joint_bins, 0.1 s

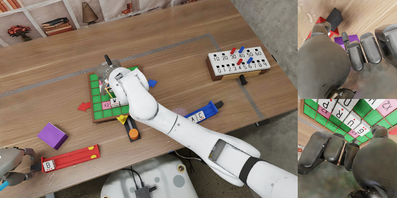R joints -31 -9 -42 -95 -76 -31 56, 599 35 94, 0 0 -100, -99 14 0, 44, tips -66 -137 232, -62 -190 232, -30 -138 133, -6 -138 135, 8 -150 123. L joints 96 66 -18 -109 34 -19 -13, 405 351 57, -1 0 -100, 100 -8 -1, 32, tips -65 144 220, -65 186 222, -35 150 122, -17 156 123, 5 158 114. Camera 173 11 783, 41 -15 -90, -35 -94 0

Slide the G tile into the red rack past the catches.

129 129 128 131 129 129 126 122 128 128 128 128 128 128 128 128 128 128 128 128 128 128 128 128 128 128 128 128 128 128 93 128 128 128 128 128 128 128 128 128 128 128 128 128 128 128
